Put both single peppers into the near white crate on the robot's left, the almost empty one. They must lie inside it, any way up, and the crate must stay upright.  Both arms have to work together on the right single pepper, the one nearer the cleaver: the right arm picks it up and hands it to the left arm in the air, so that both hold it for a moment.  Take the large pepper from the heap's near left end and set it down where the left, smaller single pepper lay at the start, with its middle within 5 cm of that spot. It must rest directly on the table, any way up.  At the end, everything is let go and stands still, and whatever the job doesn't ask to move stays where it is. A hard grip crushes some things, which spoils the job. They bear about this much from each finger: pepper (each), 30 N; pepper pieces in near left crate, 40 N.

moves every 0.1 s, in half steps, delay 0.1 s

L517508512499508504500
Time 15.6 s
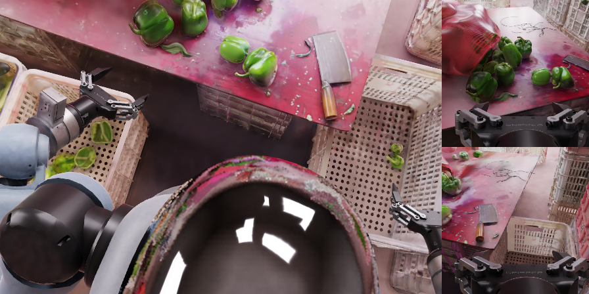C579 R606721280506559581600500493104e547681147 L455722337550558564580497441104e415684199

L532514523496516509500
L545516535494522512500e414510590
L550520540494524512500e407506606
L552524537495526513500
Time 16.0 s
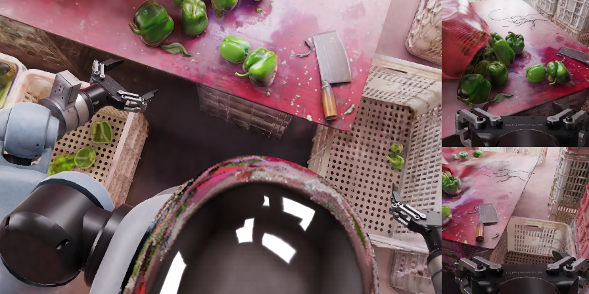C579 R606721280506559581600500493104e547681147 L463726344553565555571500430104e400684216

L552524537495524513500
L549528534493524514500e379416661
L546532532493526516500
L545530535493526516500
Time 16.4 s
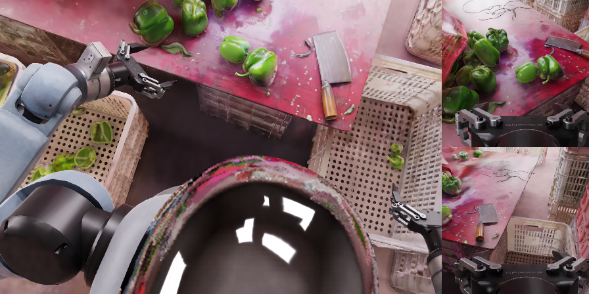C579 R606721280506559581600500493104e547681147 L473729350555571544560503420104e382675241

L546528539493524514500e469438659
L542528542495524515500
L542528542495524515500
L544526541495524513500e521458637
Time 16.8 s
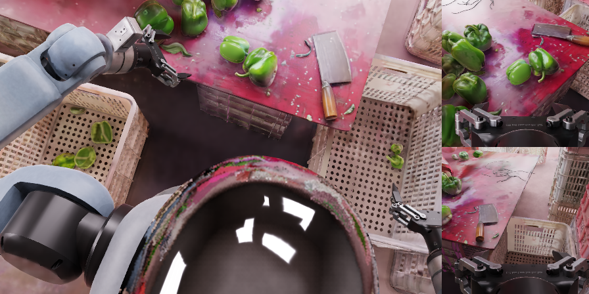C579 R606721280506559581600500493104e547681147 L483735357555578530544504410104e376665273

L543524545495524515500
L541524546495524515500
L544524547495524515500
L539522546497522513500
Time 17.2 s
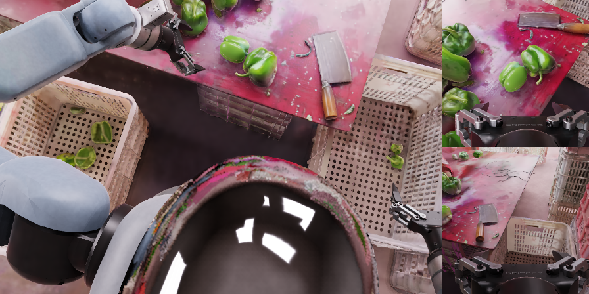C579 R606721280506559581600500493104e547681147 L493741364551584517527503404104e383659297

L532518540498518511500
L526516531498514509500
L515508519497508505500
L512506516499506504500
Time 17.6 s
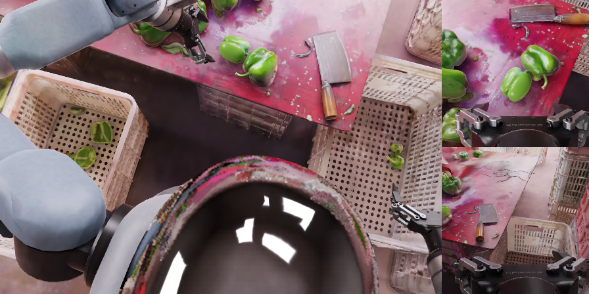C579 R606721280506559581600500493104e547681147 L500745370547588509515502401104e393658311

L512510516499506504500e523488530
L515510511499506504500e524486531
L507508513499506504500
L508506508499506502500
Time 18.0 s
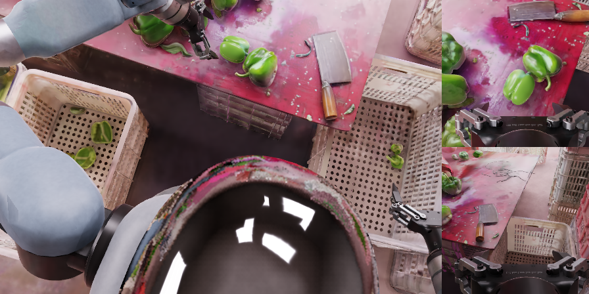C579 R606721280506559581600500493104e547681147 L502747372544590506510501401104e397656316

L509504510
L508504508499504502500
L508506506499504502500e518484523
L508504508500504502500e515478521
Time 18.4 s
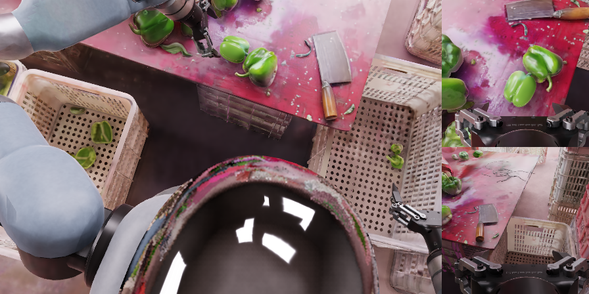C579 R606721280506559581600500493104e547681147 L504748374543590503507500400104e400656319

L502502508
L503500503
hold
hold
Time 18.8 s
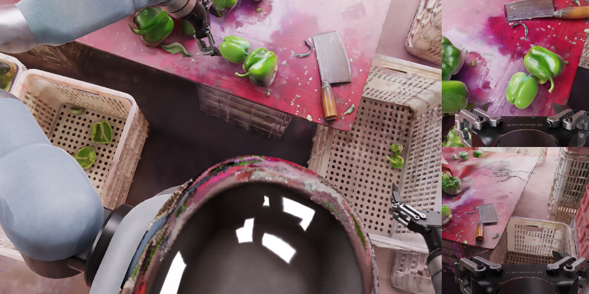C579 R606721280506559581600500493104e547681147 L505748375542591503506501400104e402654322

L512524497500500500494
L524546497500500500494
L525558492498500500487
L520552497498500500490
L514544499498500500493
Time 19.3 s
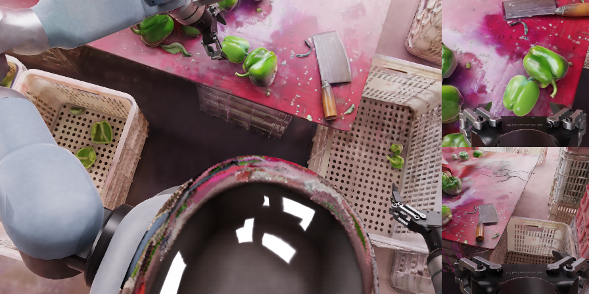C579 R606721280506559581600500493104e547681147 L510756374542590503505501400094e406658323

L506526501e515496511
L504522501e513490511
L505520505
L508520500
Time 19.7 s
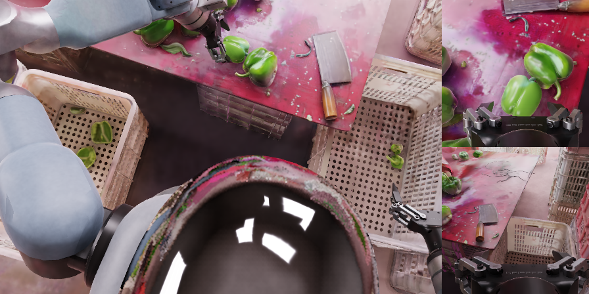C579 R606721280506559581600500493104e547681147 L512762374542591502505500400090e410659325

L506518501
L504516499
L504514499e509490510
L504512499e511486512
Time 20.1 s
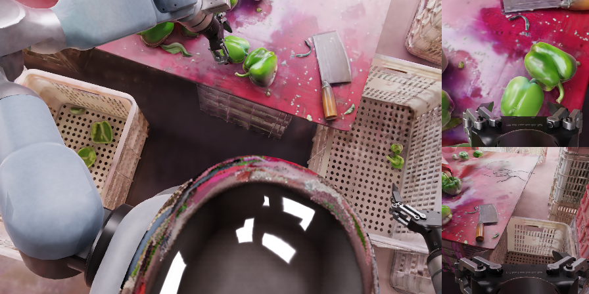C579 R606721280506559581600500493104e547681147 L513765374543590502505500400090e412660326

L502510501
L505510503
L502508501
L500504498500498500494
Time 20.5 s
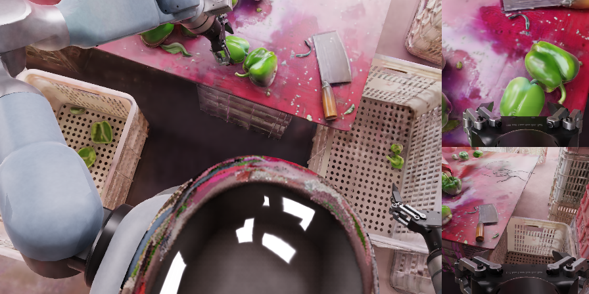C579 R606721280506559581600500493104e547681147 L514767375542591502505500400090e413658328

L498504499500498500494e501492504
L500502498500500500487e501490504
L497500503500500502487
L499498502500500502487
